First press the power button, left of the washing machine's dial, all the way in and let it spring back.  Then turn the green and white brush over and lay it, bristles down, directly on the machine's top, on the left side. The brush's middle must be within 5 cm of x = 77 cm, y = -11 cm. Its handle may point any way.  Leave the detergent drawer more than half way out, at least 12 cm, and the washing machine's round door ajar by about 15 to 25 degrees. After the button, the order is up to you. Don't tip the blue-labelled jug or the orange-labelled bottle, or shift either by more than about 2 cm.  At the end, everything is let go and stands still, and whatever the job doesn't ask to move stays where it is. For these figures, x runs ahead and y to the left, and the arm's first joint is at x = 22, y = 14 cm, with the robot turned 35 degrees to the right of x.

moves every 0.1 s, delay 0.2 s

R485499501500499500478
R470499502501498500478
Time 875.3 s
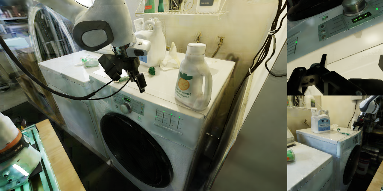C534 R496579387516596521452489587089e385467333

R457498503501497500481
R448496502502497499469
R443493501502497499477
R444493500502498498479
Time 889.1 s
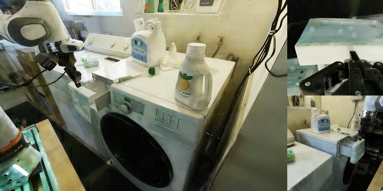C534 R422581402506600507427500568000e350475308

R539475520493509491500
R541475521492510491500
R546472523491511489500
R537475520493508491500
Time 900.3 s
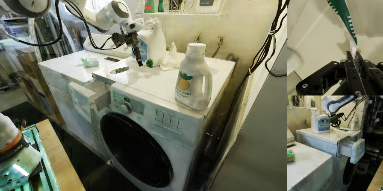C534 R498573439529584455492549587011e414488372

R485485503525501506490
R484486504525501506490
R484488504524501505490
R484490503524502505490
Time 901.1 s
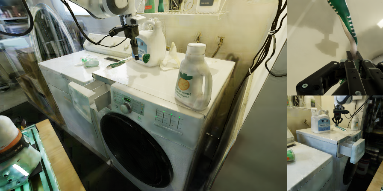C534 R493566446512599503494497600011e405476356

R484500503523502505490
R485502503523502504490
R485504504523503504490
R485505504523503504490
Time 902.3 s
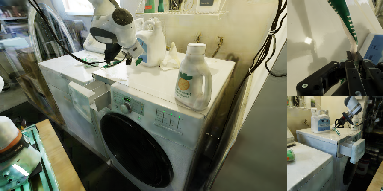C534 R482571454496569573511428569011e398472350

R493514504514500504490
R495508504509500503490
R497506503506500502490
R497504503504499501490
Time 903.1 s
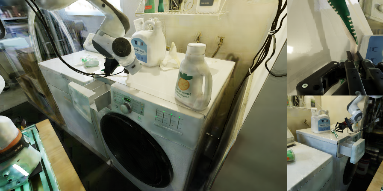C534 R480578456495552585517416552011e403474350

R497508500
R496507500501498500514
R496507500
R496507500
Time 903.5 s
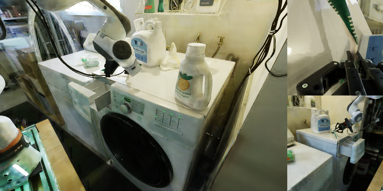C534 R480578456495550586518415550011e404474350

R497505500500499501495
R497503500501499501490
R498502500500499501493
R497505498
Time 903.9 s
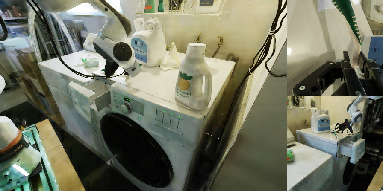C534 R479579456495550587517415550018e405475350

R497505498
R497505498
R497505498
R497505498
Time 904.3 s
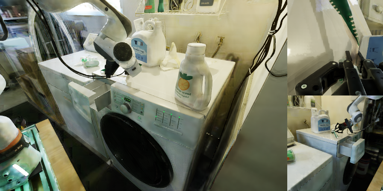C534 R479579457494549587517415549014e405475350

R497504498
R497504498
R497504498499500500521
R497504498499500500521
R498503499499500500518
R500499500500500499510
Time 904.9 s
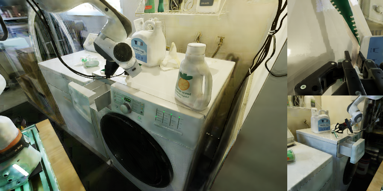C534 R479580456494549587518415550022e406475350

R502498501
R502498501
R502498501
R502498501
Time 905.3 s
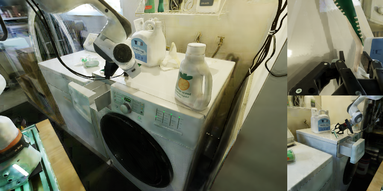C534 R478581456493550587517415550035e406475350

R502498500
R502498500
R502498500
R502498500
R502498500
R502498500
R502498500
R502498500
R502498501
R502498501
R501498501
R501498501
R501498501
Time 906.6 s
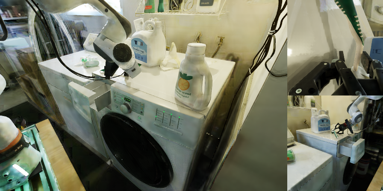C534 R479581456494550586517415550036e405475350

R500498501
R500498502
R500498502
R500498501
R501490490
R502482479
R501477467499498499500
R499474459498495498500
R495478452495490493500
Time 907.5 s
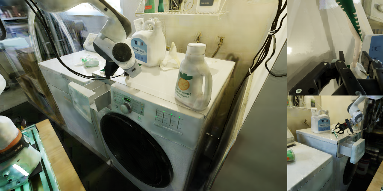C534 R480579454496550587517415550036e404474349

R493483448493486490500
R491487446491483488494
R490490446490481486494
R490492445490481485493
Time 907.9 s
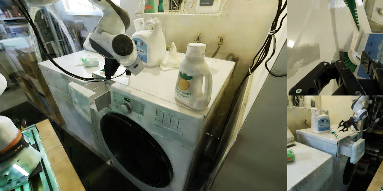C534 R482574442494554584505416555035e397471346

R490493446490481485500
R490493445489480484500
R491493445489480484500
R491493445489480484495
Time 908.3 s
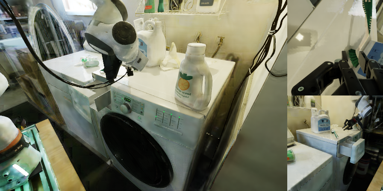C534 R482571427490564576481423561027e391469343

R492494444489481484495
R492496444489481485495
R493499443489481485500
R495505444489481485500
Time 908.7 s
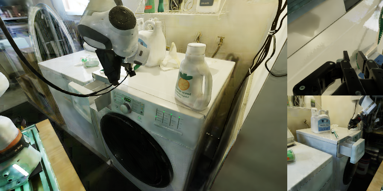C534 R482570412489573567456436563022e385468341

R496511445489481485500
R496511458491485489500
R498517460491487490500
R502522459491487489500
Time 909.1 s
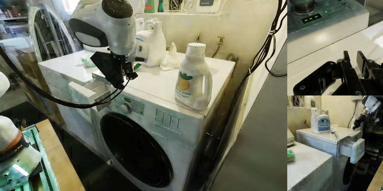C534 R482571398491581559436451559020e381467339

R504523461491488489500
R506528460491488489500
R508531459491488489500
R509534459491487489500
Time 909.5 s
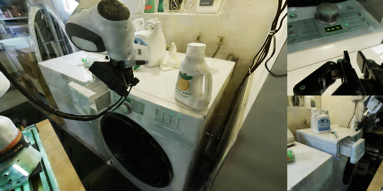C534 R483576389494585552424462553020e380467339

R510537459491487490500
R511538459491487490500
R512538459491487490500
R513538460491487490500
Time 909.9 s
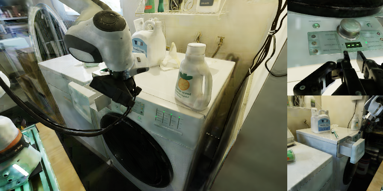C534 R485585379500589546415475546020e383467338

R514538461491487490500
R515537463492488490500
R519538466493489491495
R522539469494490492495
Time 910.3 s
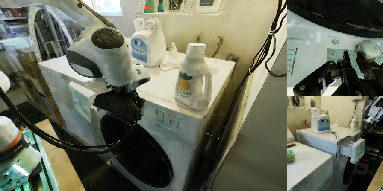C534 R489596368505592540408489538020e389468338

R524538473495491494500
R530539478496493495500
R536538483497494496500
R541538485498495496500
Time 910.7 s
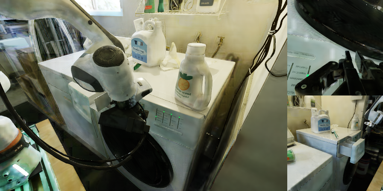C534 R493606360510594534404499529015e397470338

R534529490499496498500
R535530490500497498492
R538532490500497498492
R541535489500497497494
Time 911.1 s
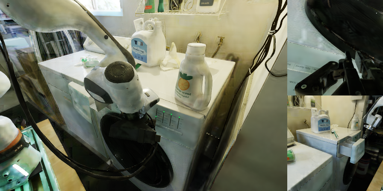C534 R500616356512594532403504525014e409474338

R535529491500497498500
R536532491500497498500
R538534491500497498500
R541536490500497497500
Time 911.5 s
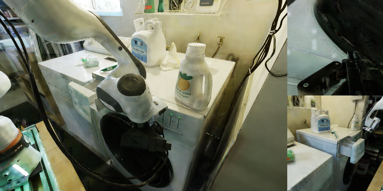C534 R508624353513594531403506522007e419480337

R534531492500498498500
R531532495500498498493
R527530499500498498493
R523524501
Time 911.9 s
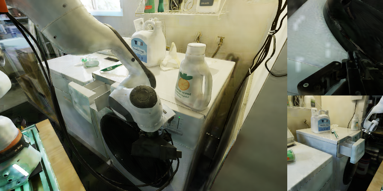C534 R516632351514594530402508520006e428486336

R513518506
R506512510
R501508511
R499506510
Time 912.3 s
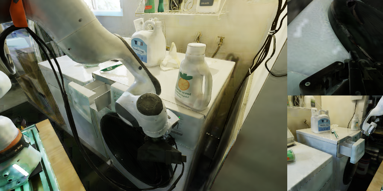C534 R519637351515595529402509519000e433491336

R497505508
R496505508
R494505509
R494505510
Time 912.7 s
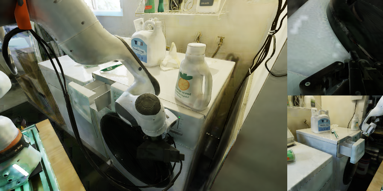C534 R519639353515594529402510519000e434491337

R493505511
R493505511
R493505511502498501500
R492505511502498501500
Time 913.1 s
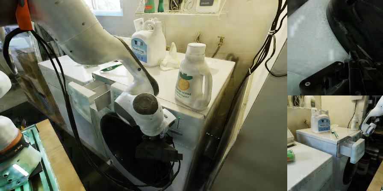C534 R518639353517594528403511520000e434491337

R492504511502498502500
R492504511502498502500
R492504511502498502500
R492504511502498502500
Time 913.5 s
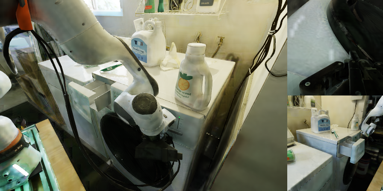C534 R518639353517594528403512520000e434491337

R492504511502498502500
R493505511502498502500
R493505511502498502500
R493505511502498502500
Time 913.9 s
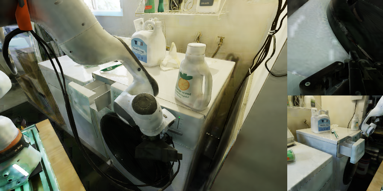C534 R518639353517594528403512520000e434491337

R493505511502498502500
R493505511502498502500
R490505508502499502500
R488505504
R486505501
R484505498501500502500
R481505495501501503500
R479505491501501503500
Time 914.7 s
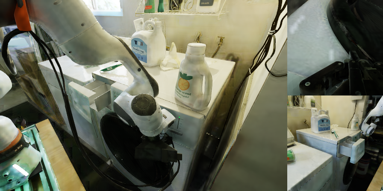C534 R518639353518594529403512520000e434491336

R476505488501501503500
R474505486501502502500
R472505485500502502500
R471505484500503502500
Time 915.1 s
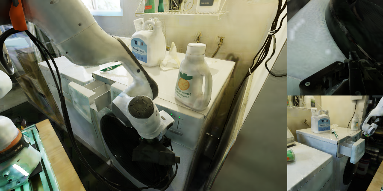C534 R516639351518594530403512522000e433491335

R469505482500503503500
R467505481500503503500
R466505480500503503500
R465505480500504503500
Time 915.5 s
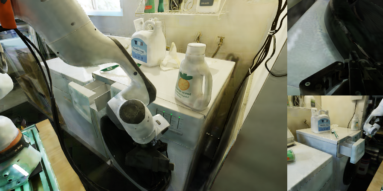C534 R512639346520594529404512526000e431489332

R464505481500504502500
R464505482501504502500
R464505483501504502500
R464505483501503503500
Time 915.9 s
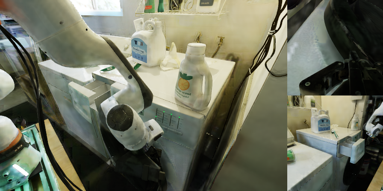C534 R506639339521594527406512531000e429487330

R464505484501503503500
R464505485500504503500
R471505491500502502500
R472505493501502502500
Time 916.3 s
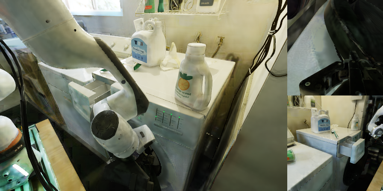C534 R499639333522594526408512536000e426484328

R474505495
R475505495501502502500
R478505498
R480505499
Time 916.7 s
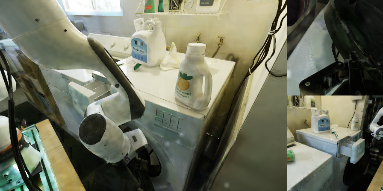C534 R494639329523594525409512539000e424483327

R481505500
R481505500502500502500
R481505500502501502500
R480505500502501502500
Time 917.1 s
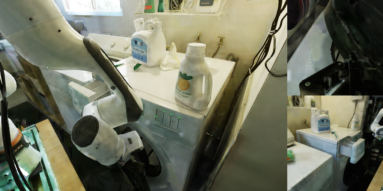C534 R491639327524594524410512541000e423482326

R481505501
R484505503
R487505504
R489505506
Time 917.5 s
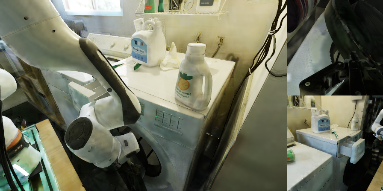C534 R488639325524594524410512543000e422482326

R490505506
R490505507
R490505507
R490505507
R490505507
R490505507
R490505507
R490505507
R490505507
R490505507
R496497497
R502488488
R506478482502500502514
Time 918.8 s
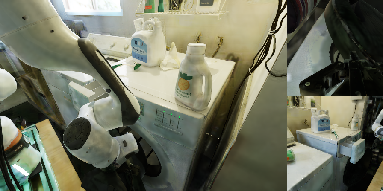C534 R488639325524594524410512542000e422481325

R510468477502501501507
R509458481502502500523
R505453487502502500515
R500453494501502501537
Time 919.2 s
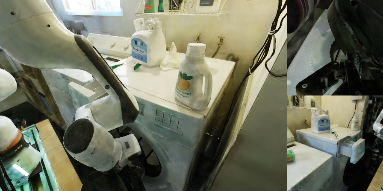C534 R489636322522594525409511540011e419480325

R496454498501502501528
R494457500501502501540
R492459500501503501532
R492461500501503501540
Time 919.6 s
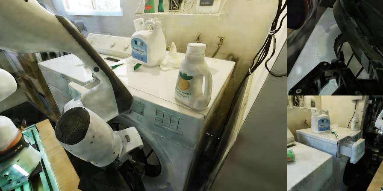C534 R491625320523594525409511540041e410475328

R492461499500502501535
R494470498500502501527
R495479497500502501518
R496487497501502501510
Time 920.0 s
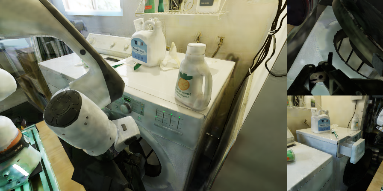C534 R489616321523594526409511540075e401471331

R498492496
R499493496
R501493495
R501493496
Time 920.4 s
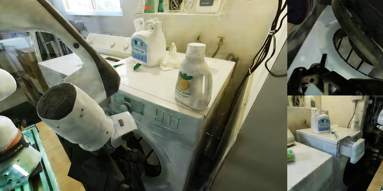C534 R488613321523594526409511541088e397470332

R502494498
R502496500
R502498500
hold
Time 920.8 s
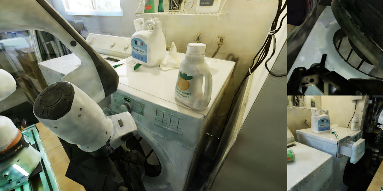C534 R488612320522594526410510542088e396469332

hold
hold
hold
hold
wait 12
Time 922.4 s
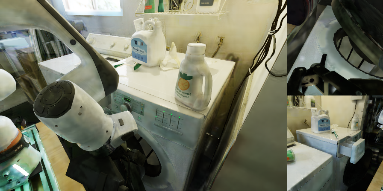C534 R488611320522594526410510542088e396469332

hold
hold
hold
hold
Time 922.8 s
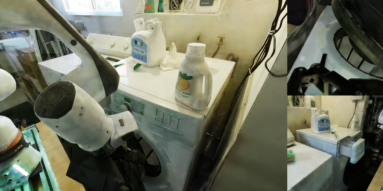C534 R488612320522594526410510542088e396469332

done
